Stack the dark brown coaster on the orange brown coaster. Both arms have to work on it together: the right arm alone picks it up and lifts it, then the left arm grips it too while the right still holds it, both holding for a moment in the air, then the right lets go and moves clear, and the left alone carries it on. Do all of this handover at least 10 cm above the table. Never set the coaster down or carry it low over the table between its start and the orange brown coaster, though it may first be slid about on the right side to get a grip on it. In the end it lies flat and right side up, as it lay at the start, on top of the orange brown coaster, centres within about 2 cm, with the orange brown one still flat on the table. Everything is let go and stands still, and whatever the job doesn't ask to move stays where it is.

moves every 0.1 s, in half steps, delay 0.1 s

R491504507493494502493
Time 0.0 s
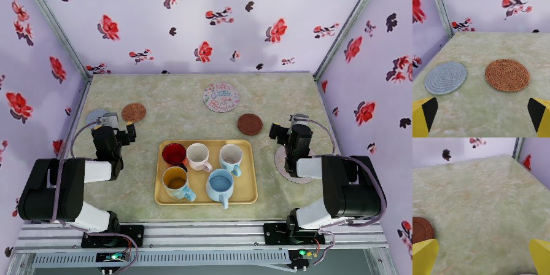C560 R582695380519542589598503478093 L410691379478535591597507521093

R482506515487488506493
R466508528478476509483
R455504543470468513486
R448510549465462515479
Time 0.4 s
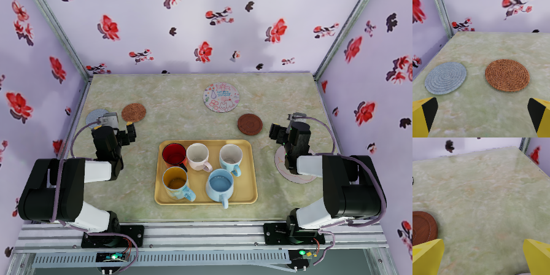C560 R579696382513548587599504483078 L410691379478535591597507521093

R445524542456458516486
R441538534452456517480
R437540528450454516487
R437540526452454517482
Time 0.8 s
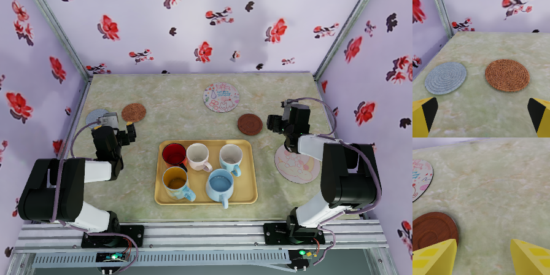C560 R571696392494563578600510500052 L410691379478535591597507521093

R439538523454456515489
R444538514459462513487
R450536510464466512493
R460528500471474511494
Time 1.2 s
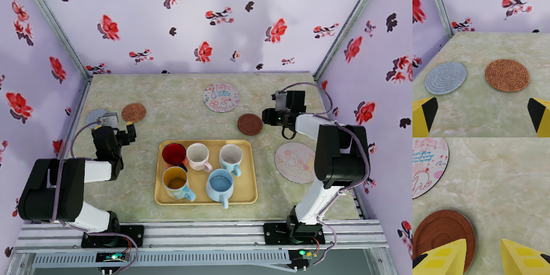C560 R564701398477575562597518515033 L410691379478535591597507521093

R469520497478480509500
R477510492485486505500
R481504493492490504500
R484502496495492502500
